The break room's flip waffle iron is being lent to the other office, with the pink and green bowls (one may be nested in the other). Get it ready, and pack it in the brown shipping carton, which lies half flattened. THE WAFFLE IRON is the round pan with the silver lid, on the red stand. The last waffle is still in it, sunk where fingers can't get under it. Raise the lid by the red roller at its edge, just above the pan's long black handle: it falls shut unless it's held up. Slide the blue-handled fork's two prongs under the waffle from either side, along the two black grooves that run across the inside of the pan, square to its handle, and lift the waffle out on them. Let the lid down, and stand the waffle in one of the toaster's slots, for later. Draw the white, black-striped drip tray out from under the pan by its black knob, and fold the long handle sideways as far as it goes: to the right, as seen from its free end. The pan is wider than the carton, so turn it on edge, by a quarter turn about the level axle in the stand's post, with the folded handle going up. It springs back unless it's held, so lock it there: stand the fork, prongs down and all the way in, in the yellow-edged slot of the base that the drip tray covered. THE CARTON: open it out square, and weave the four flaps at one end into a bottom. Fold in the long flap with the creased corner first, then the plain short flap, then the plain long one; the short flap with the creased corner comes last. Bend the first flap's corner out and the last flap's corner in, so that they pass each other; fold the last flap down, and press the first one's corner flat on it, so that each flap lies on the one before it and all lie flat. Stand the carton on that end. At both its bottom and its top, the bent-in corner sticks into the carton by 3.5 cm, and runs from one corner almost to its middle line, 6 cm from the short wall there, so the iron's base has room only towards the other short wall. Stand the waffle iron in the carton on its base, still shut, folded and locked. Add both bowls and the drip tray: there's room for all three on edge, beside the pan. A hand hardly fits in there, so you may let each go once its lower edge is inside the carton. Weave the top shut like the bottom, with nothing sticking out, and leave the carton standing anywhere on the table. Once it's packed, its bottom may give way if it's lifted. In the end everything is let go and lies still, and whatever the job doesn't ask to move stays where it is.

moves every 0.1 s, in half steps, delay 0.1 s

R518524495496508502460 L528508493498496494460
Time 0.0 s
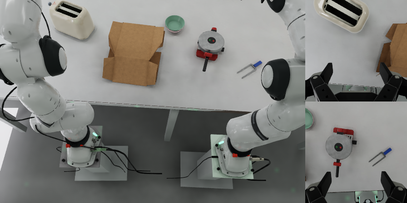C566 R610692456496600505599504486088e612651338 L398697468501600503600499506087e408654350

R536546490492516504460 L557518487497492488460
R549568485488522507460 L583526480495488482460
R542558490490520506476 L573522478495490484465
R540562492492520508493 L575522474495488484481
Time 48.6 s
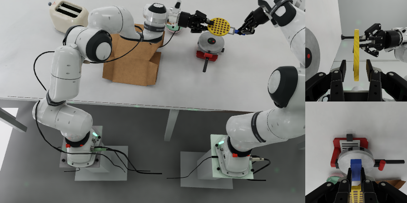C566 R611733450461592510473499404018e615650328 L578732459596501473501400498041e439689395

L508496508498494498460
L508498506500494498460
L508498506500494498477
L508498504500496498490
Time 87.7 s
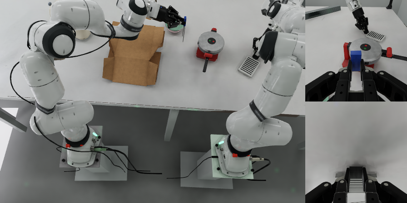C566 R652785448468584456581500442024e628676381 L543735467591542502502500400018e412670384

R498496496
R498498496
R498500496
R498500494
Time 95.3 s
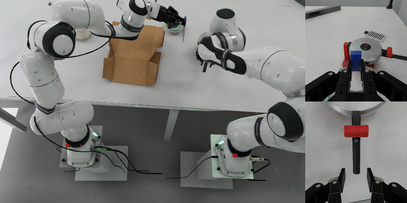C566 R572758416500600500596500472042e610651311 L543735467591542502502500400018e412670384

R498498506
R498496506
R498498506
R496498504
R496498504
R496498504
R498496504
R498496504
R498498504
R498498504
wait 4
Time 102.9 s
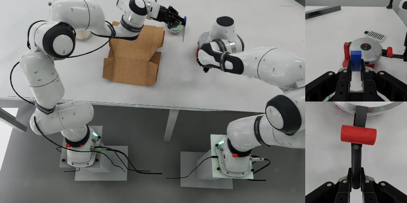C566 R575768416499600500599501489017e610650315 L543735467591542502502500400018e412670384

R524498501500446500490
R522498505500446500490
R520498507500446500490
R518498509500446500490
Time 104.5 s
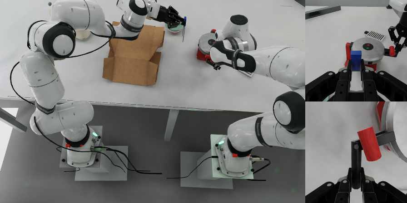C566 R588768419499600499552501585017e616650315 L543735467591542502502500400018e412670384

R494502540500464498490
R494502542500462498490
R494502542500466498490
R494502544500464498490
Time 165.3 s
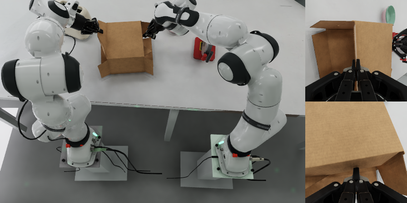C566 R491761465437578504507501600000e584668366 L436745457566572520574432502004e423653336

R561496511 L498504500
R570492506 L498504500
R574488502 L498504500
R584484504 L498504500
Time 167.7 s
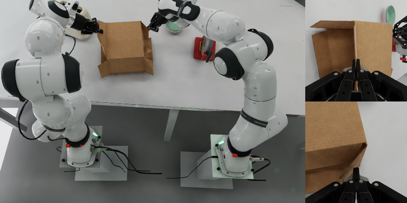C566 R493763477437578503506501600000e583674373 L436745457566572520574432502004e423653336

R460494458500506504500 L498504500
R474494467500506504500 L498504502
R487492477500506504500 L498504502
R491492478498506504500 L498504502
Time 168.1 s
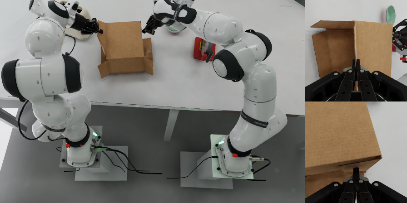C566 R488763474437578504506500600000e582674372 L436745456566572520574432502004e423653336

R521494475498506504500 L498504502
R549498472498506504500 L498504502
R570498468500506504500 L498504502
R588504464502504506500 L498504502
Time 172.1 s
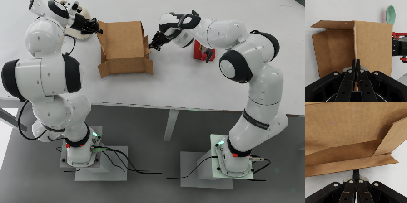C566 R496778459435576504507501600000e585669368 L436745456566573520574432502003e423653336

R436486511 L498504502
R450494511 L500504502
R466500510 L500504502
R478502509 L500504502
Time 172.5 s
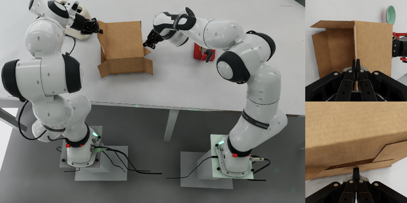C566 R489775460436576504507501600000e583670368 L436745456566573520574433502003e423653336

R482502507 L504504502
R484502505 L504504502
R484502505 L504504502
R514502499 L504504502
R542502494 L504504502
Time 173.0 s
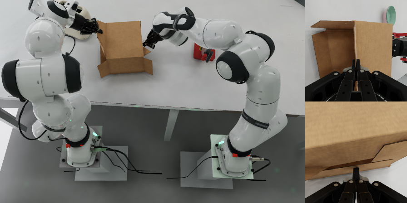C566 R489775460436576504508501600000e583670368 L435745456566573520574433502004e423653336

R571502486 L504504502
R567500485 L504504502
R581494474 L504504502
R588488462 L504504502
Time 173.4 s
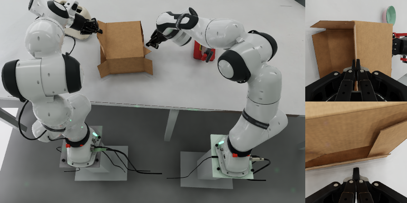C566 R495777461436577505509501600000e585669368 L435745456566573520574433502004e423653336

R598486453 L504504502
R584486426 L504504502
R567486402 L504504502
R548488385 L504504502
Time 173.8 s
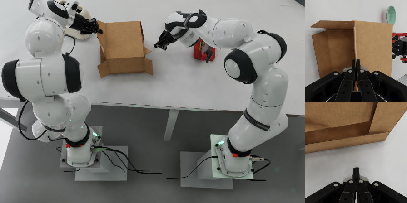C566 R507777458436577506509500600000e589665364 L435745456566573520574433502004e423653336

R534488374 L504504502
R528490372 L504504502
R528492376 L504504502
R525494409506504498500 L504504502
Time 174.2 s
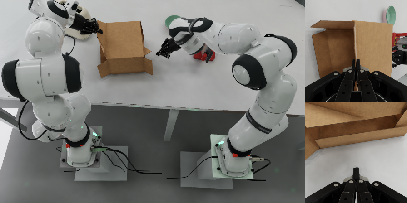C566 R509777443435576503508502600000e593660356 L435745456566573520574433502004e423653336

R528494410506504498500 L504504502
R527494407506504498500 L504504502
R527496397506504500500 L504504502
R526496417506504498500 L504504502
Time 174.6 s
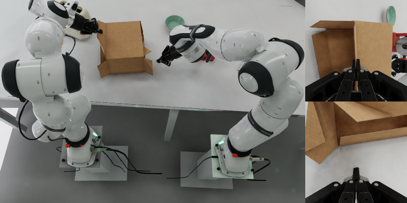C566 R510777431435576503508502600000e595656349 L435745456566573520574433502004e423653336

R528496412506504498500 L504504502
R529494408506506498500 L504504502
R531496396506506498500 L504504502
R530496416506504498500 L504504502
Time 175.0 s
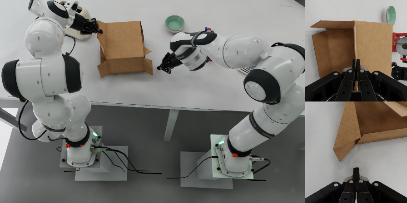C566 R510777420434575503508502600000e597654342 L435745456566573520574433502004e423653336

R522494415506504496500 L504504502
R514490413506506498500 L504504502
R512492427506506498500 L504504502
R491490450506504498500 L504504502
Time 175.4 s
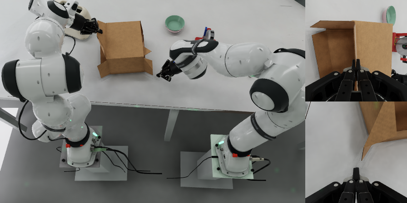C566 R509777409435576503507503600000e598652336 L435745456566573520574433502004e423653336

R475486479506504498500 L504504502
R456482498506506498500 L504504502
R440482509504508498500 L504504502
R443490519502508496500 L504504502
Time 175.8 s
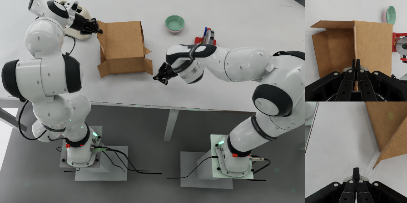C566 R504774405434575504506501600000e598652333 L435745456566573520574433502004e423653336

R451500528502508496500 L504504502
R482510545502506496500 L504504502
R511516556502506496500 L504504502
R531518563500506494500 L504504502
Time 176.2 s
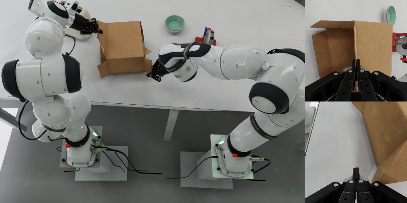C566 R496771408434575505507500600000e596653336 L435745456566573520574433502004e423653336

R541516566500506496500 L504504502
R535512566498506496500 L504504502
R527512565 L504504502
R513514565 L504504502
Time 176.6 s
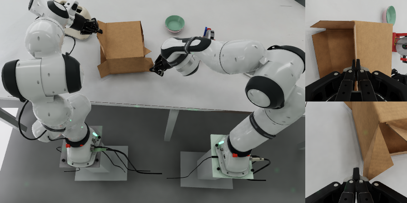C566 R501772417435576506508499600000e595654340 L435745456566573520574433502004e423653336

R501518564 L504504502
R485522561 L504504502
R475524559 L504504502
R460526550 L504504502
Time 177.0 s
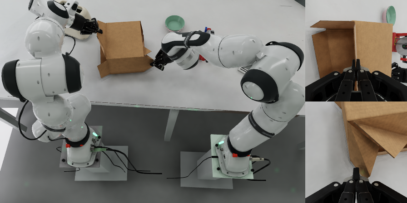C566 R500773426435576506508499600000e593655345 L435745456566573520574433502004e423653336

R452524540 L504504502
R443524531 L504504502
R437522521 L504504502
R451518513 L504504502
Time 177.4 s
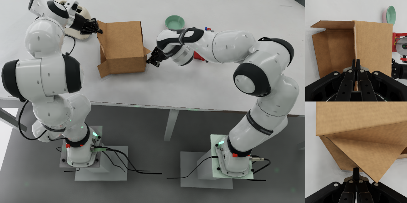C566 R494775431435576505508500600000e590658352 L435745456566573520574433502004e423653336

R468514508 L504504502
R480510503 L506504502
R482504499 L508504502
R484502497 L508504502
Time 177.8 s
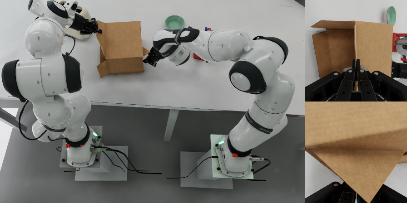C566 R491777433436576505508500600000e588660354 L435745456566573520574433502004e423653336

R484502497 L508504502
R514504501 L508504502
R542504504 L508504502
R564504507 L508504502
R568504505 L508504502
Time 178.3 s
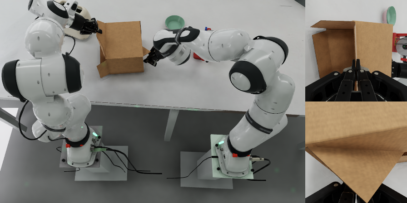C566 R492777433436576505509500600000e588660355 L435745456566573520574433502004e423653336

R572500496 L508504502
R568494491 L508504502
R563490485 L508504502
R557488483 L508504502
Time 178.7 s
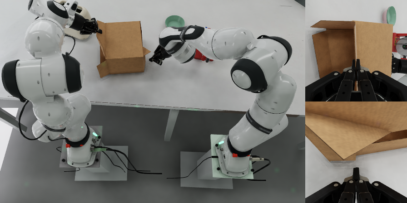C566 R500779436436577506509500600000e590660355 L435745456566573520574433502004e423653336

R551488481 L508504502
R545488482 L508504502
R541490482 L508504502
R539490482 L508504502
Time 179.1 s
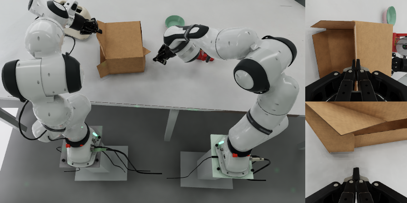C566 R505778437437577505509500600000e592659354 L435745456566573520574433502004e423653336

R537490482 L508504502
R537490484 L508504502
R531490482 L508504502
R525490483 L508504502
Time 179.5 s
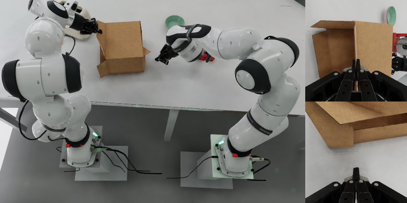C566 R508778437437577505509500600000e593658353 L435745456566573520574433502004e423653336

R521490481 L508504502
R517490481 L508504502
R517492481 L508504502
R517492483 L508504502
R517492483 L508504502
R517492483 L508504502
R517492483 L508504502
R517492483 L508504502
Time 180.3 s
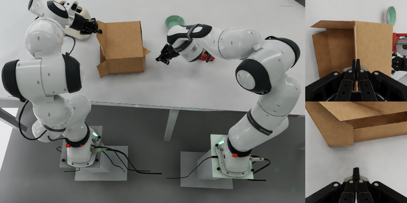C566 R509778437437577505509500600000e593658353 L435745456566573520574433502004e423653336

R517492483 L508504502
R513492487 L508504502
R508492494 L508504502
R504496498 L508504502
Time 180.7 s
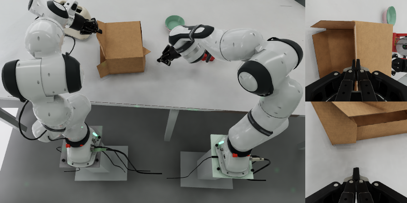C566 R511777435436577506510500600000e594657351 L435745456566573520574433502004e423653336

L508504502
L508504502
L508504502
L508504502
R508458506500500502500 L508504502
R516414509 L508504502
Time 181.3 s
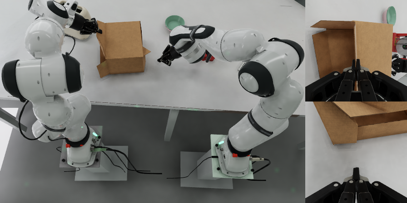C566 R511777435436577506510500600000e595656349 L435745456566573520574433502004e423653336

R517374511500498502500 L508504502
R514350509 L508504502
R490346504 L508504502
R470354504 L508504502
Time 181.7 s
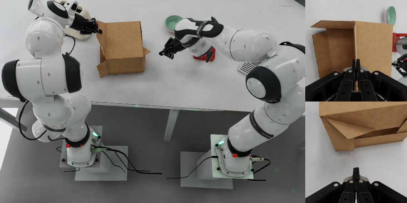C566 R513760436434575506508500600000e599653342 L435745456566573520574433502004e423653336

R440396503 L508504502
R420434504 L508504502
R430476506 L508504502
R432514507 L508504502
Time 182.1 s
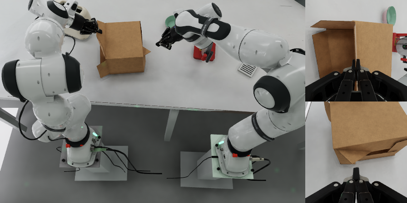C566 R507742435433574506508499600000e602651335 L435745456566573520574433502004e423653336

R435542517 L508504502
R445564521498504494500 L508504502
R453574520500504496500 L508504502
R465572514 L508504502
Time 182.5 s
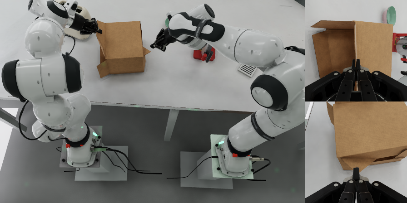C566 R501746433434575504507501600000e600652337 L435745456566573520574433502004e423653336

R472564507 L508504502
R478556499 L508504502
R480554493 L508504502
R475552489 L508504502
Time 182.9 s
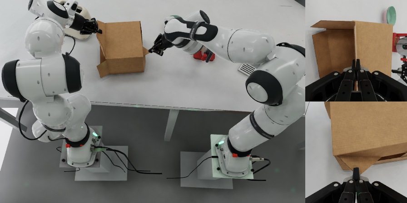C566 R499754433434575504507502600000e597653341 L435745456566573520574433502004e423653336

R469552488 L508504502
R460546492 L508504502
R452540496 L508504502
R448532503 L508504502
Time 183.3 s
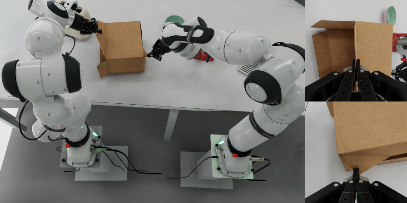C566 R497759429434575504508502600000e596654342 L435745456566573520574433502004e423653336

R444526507 L508504502
R440520511 L508504502
R436518511 L508504502
R443516513 L508504502
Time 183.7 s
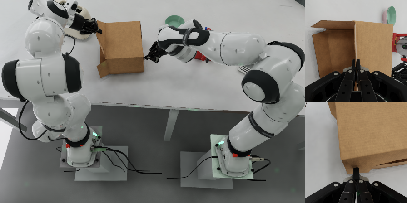C566 R493761428435576504507500600000e594655344 L435745456566573520574433502004e423653336

R451514515 L508504502
R455512514 L508504502
R457510512 L508504502
R457508512 L508504502
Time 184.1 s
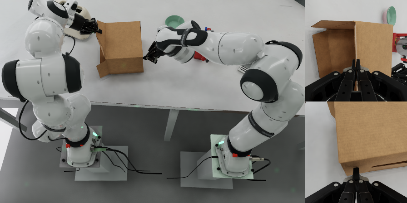C566 R492762428435576504507500600000e593655345 L435745456565573520574433502003e423653336

R457508512 L508504502
R457508512 L508504502
R457508512 L508504502
R477508511 L508504502
R495508510 L510504501
R510506509 L510504501
R510506509 L510504501
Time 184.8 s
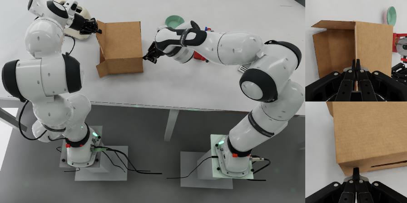C566 R491763428435576505508500600000e593655345 L434745456565573520574433502003e423653336

R520506509 L510504501
R528506507 L510504501
R532506504 L510504501
R534506502 L510504501
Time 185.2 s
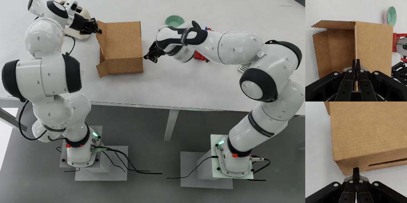C566 R493763430435575506509500600000e593655346 L434745456565573520574433502004e423653336

R534502498 L510504501
R534500496 L510504501
R536498492 L510504501
R532496492 L510504501
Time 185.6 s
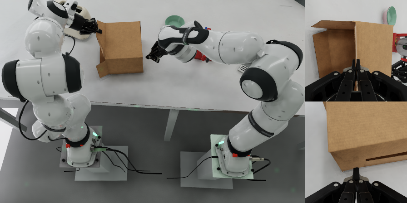C566 R495764431435576506510500600000e594655346 L434745456565573520574433502004e423653336

R528494491 L510504501
R522494491 L510504501
R518494491 L510504501
R516496491 L510504501
